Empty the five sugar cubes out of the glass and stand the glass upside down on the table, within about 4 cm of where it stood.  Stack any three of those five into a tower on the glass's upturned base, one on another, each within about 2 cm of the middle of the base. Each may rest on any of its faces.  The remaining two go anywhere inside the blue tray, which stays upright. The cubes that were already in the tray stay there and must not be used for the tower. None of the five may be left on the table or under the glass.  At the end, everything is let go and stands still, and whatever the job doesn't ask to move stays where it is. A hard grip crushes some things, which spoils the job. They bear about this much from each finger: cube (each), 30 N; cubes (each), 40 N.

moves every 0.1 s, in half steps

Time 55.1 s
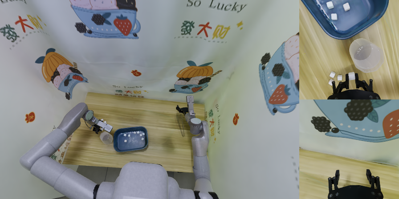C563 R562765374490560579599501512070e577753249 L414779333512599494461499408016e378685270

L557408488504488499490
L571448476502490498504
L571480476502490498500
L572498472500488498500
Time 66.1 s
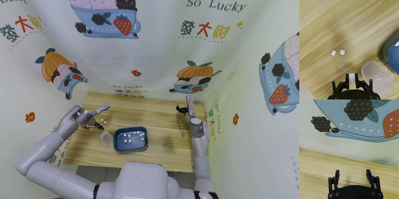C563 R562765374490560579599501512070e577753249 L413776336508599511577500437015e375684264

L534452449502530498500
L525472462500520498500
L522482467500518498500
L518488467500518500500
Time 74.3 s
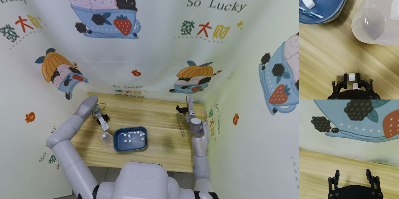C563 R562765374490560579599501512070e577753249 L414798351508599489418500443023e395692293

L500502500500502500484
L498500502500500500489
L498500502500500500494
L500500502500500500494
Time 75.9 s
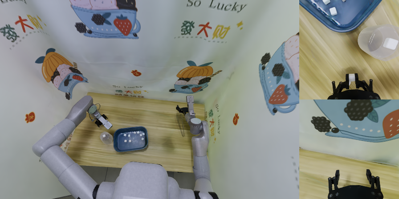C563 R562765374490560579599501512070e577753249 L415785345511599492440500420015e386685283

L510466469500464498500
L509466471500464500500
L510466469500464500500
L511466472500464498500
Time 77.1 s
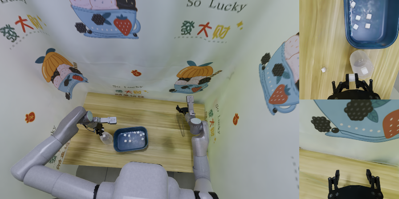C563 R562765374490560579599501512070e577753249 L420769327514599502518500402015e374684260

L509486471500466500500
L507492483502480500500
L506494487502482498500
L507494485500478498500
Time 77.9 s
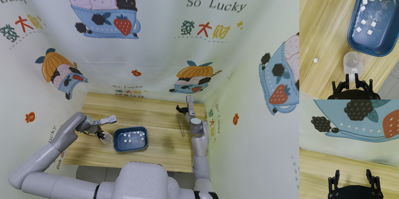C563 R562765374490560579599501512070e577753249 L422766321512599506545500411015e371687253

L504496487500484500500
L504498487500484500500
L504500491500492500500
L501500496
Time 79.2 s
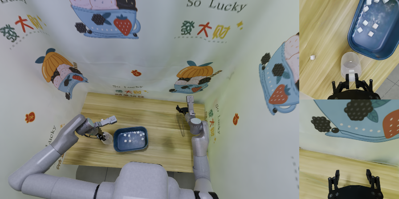C563 R562765374490560579599501512070e577753249 L423769319512599508552500415015e371688252

L500514500
L500514498
L498508500500500500514
L498504498500500500510
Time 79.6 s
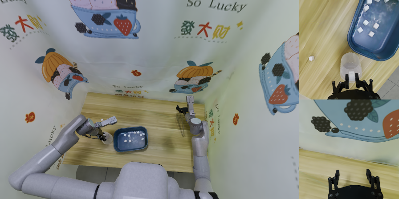C563 R562765374490560579599501512070e577753249 L423771319512599508552500415021e371688252

L498502500500498500507
hold
hold
hold
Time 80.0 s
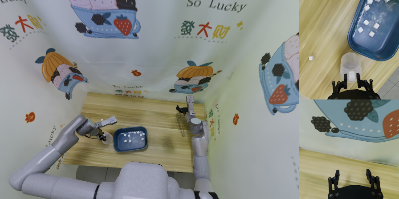C563 R562765374490560579599501512070e577753249 L423771319512599508553500415025e371688252

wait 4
L500474500
L500448500
L490458533502504498500
L479482561502508498500
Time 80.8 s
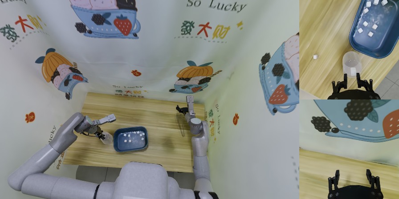C563 R562765374490560579599501512070e577753249 L421765322513599507551500414025e371687253

L470496566
L471516558500504502500
L474536552500506502500
L475546546
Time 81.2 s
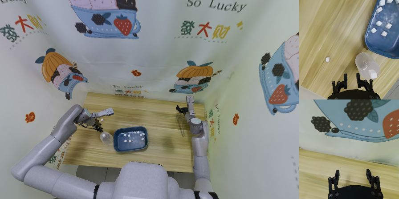C563 R562765374490560579599501512070e577753249 L416768334512599508548501412025e374684261

L475548546498504500500
L475550548498506500500
L475548546
L478546545500504502500
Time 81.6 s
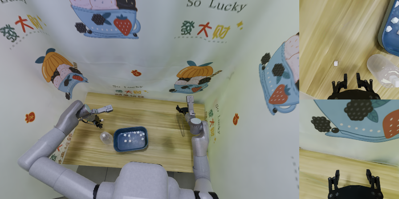C563 R562765374490560579599501512070e577753249 L412777344513599507545500411025e378684270

L478542541
L481536535500504502500
L485530530
L491520519
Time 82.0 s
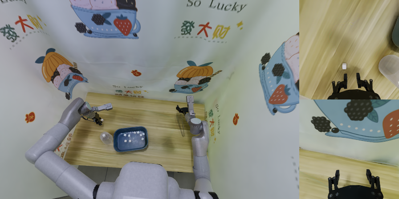C563 R562765374490560579599501512070e577753249 L408784351512599507543501410025e382685277

L494516513498502500500
L495514515
L496512513
L496510509
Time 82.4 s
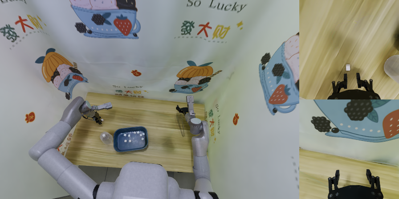C563 R562765374490560579599501512070e577753249 L407787353512599506542500409025e384687280

L498508510500502500500
L498508510
L499508508
L497510508
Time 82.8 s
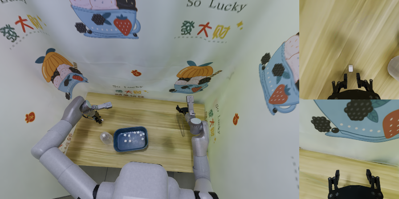C563 R562765374490560579599501512070e577753249 L406788355512599506542501409025e385687282

L499506504
hold
hold
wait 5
L504514501500504500500
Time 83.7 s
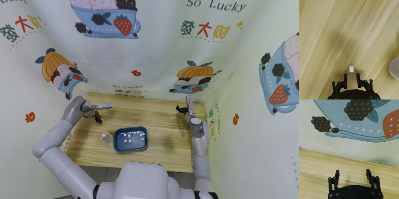C563 R562765374490560579599501512070e577753249 L406789356513599506541500409025e386688283

L508526501
L506528501
L504522501
L502518502
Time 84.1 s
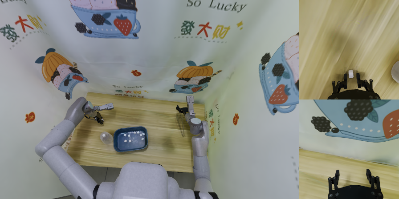C563 R562765374490560579599501512070e577753249 L408794356513599506540500408025e387690284

L500516502
L498514502
L498514502
L498514502
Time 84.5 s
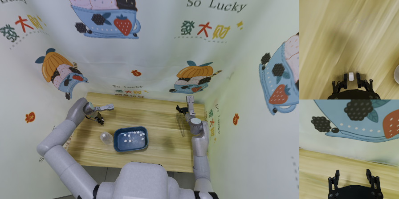C563 R562765374490560579599501512070e577753249 L408797356513599505540500408025e388691285

L498512500
L498506500500502500483
L498502502500502500483
L498502502500500500489
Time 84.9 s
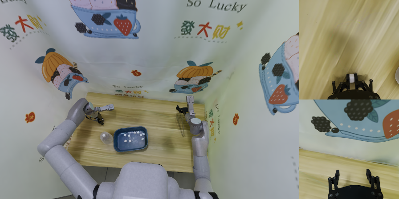C563 R562765374490560579599501512070e577753249 L408798356513599505539500408012e388692285

hold
hold
hold
L498502500500500502505
hold
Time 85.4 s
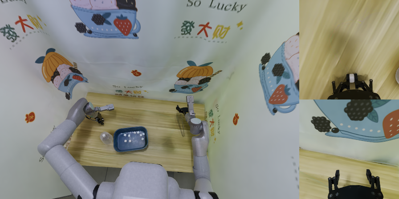C563 R562765374490560579599501512070e577753249 L408798356513599505539500408012e388691285

hold
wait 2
L499474494
L502446490
L514424470502496498500
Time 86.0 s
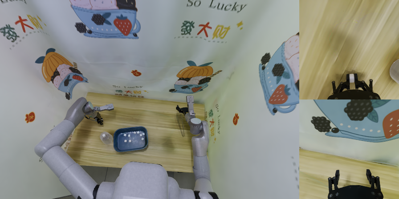C563 R562765374490560579599501512070e577753249 L408792353512599505540500408012e386689282

L525418450502492498500
L530416436502492498500
L534414437502494498500
L534420433502494498500
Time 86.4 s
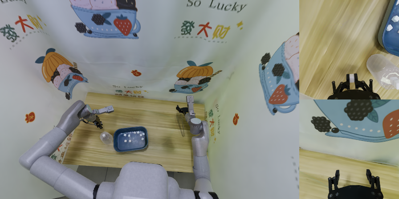C563 R562765374490560579599501512070e577753249 L413776340511599505545500411012e378684269

L535422431502494498500
L532440437502494498500
L527458450505494497500
L522470459
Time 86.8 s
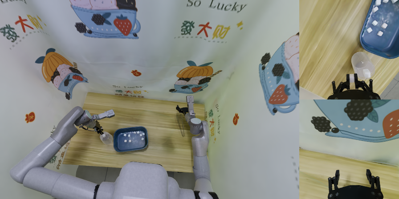C563 R562765374490560579599501512070e577753249 L419766328512599507549500413012e373684258

L518476469502496498500
L514482480
L511488484
L509492483500498500500
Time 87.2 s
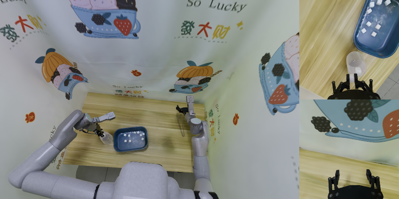C563 R562765374490560579599501512070e577753249 L421764323512599507551500414012e372686254

L509494483
L506494489
L506494491
L506494491502498500500
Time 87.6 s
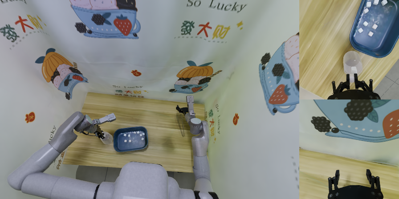C563 R562765374490560579599501512070e577753249 L422763320512599507551500414012e371686252

L506494489
L506494491
L503494496
L502496500
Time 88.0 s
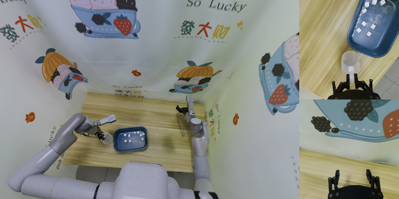C563 R562765374490560579599501512070e577753249 L423763319512599507552500414012e371687251

L502496500
hold
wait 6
L500508500
L500514500
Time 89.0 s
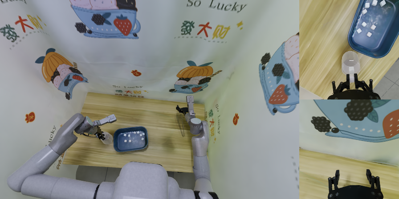C563 R562765374490560579599501512070e577753249 L423763319512599508552501415012e371687251

L498518500
L498512500
L498512498
L500514500
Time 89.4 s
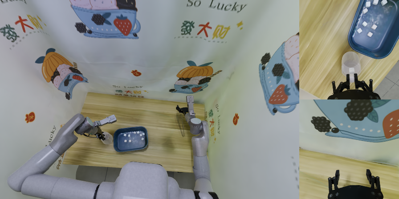C563 R562765374490560579599501512070e577753249 L423765319512599508552501415012e371687251

L500516498
L498514498
L498510498498498500514
L500504500498498500510
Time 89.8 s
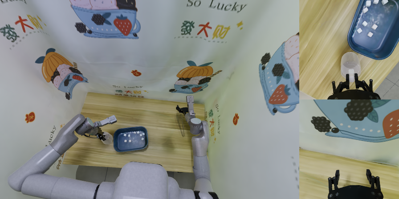C563 R562765374490560579599501512070e577753249 L423767319512599508552500415018e371688251

L498502500500500500507
hold
hold
hold
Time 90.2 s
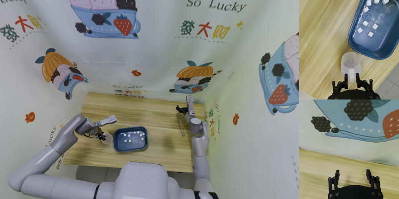C563 R562765374490560579599501512070e577753249 L423767319512599508552500415021e371688251

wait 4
L500478500
L500458500
L486436510
L471426513
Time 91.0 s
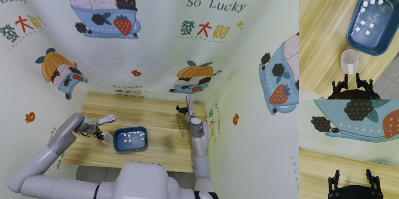C563 R562765374490560579599501512070e577753249 L421759318512599506552499414021e371687250

L465432516
L467444516
L482468511
L490482510
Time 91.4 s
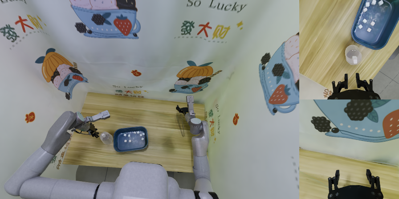C563 R562765374490560579599501512070e577753249 L416751320512599507552500415021e370687248

L497492506
hold
hold
hold
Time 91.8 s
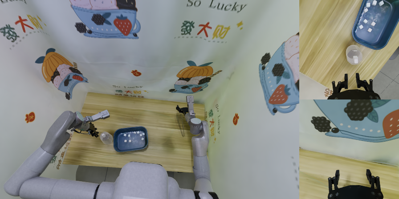C563 R562765374490560579599501512070e577753249 L416750320512599508552500415021e370686248

hold
hold
hold
hold
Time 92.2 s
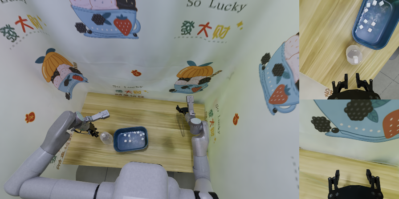C563 R562765374490560579599501512070e577753249 L416750320512599508552500415021e370686248

hold
hold
hold
hold
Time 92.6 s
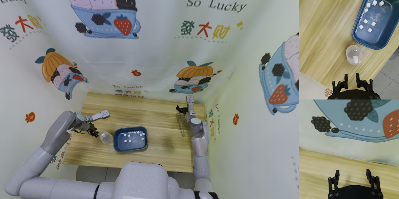C563 R562765374490560579599501512070e577753249 L416750320512599508552500415021e370686248

hold
hold
hold
hold
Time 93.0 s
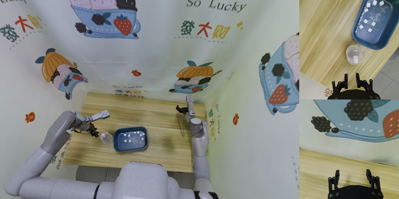C563 R562765374490560579599501512070e577753249 L416750320512599508552500415021e370686248

done
